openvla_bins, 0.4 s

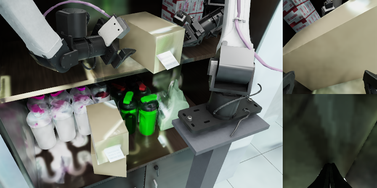R 119 -171 778, -85 53 2, 12 16 98, 0. L -53 -166 702, 70 -29 65, 54 82 -21, 85. Camera 830, 3 -79 -61

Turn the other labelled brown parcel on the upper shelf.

117 111 139 128 131 153 0 139 126 142 126 128 131 240
